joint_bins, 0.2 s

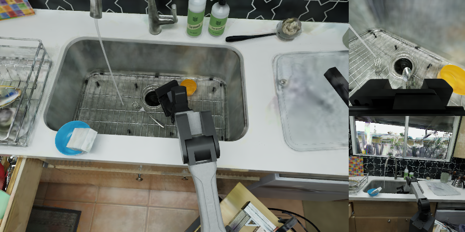R joints -34 163 100 22 -18 -15, 295 511 51, 15 76 -63, 98 -19 0, 26. Camera -5 151 996, 28 29 -91, 73 -69 0

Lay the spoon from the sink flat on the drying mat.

128 128 128 128 128 128 89
